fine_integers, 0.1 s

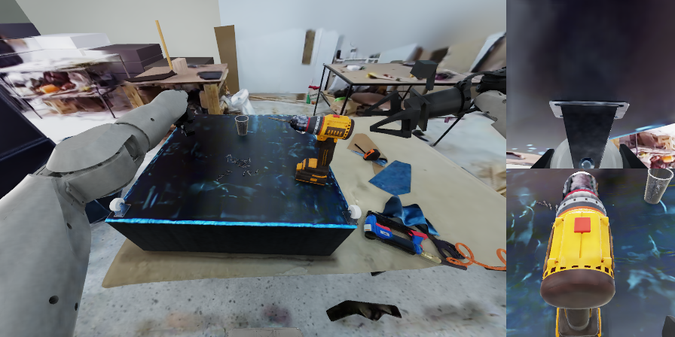R 550 -259 250, 31 85 -44, 94 -34 0, 89. L 933 427 36, 52 30 -80, -54 84 -3, 37. Base. Head 0 43. Camera 157 62 450, 72 0 -69, -1 -100 -1
55011,-25915,24962,-18400,-12834,-11518,8933,93316,42701,3611,-7137,24106,1915,3707,0,0,0,0,7555

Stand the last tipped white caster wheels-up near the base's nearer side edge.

55011,-25915,24957,-18413,-12838,-11514,8964,93375,42799,3518,-7168,24073,1948,7204,0,0,7,0,7563
